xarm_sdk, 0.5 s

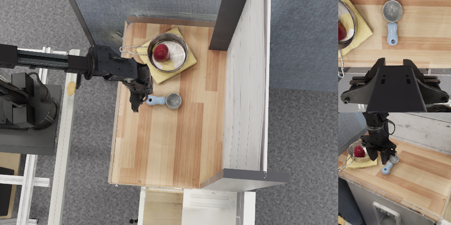R 238 42 89, 2 1 -100, 3 -100 0, 30. Camera 325 -188 959, -2 22 -98, 100 8 0
arm.set_servo_cartesian([238.0, 42.4, 89.1, -179.7, -1.1, 1.6])
arm.set_gripper_position(463)

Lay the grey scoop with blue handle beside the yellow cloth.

arm.set_servo_cartesian([236.7, 40.9, 91.1, -180.0, -1.1, 1.6])
arm.set_gripper_position(468)
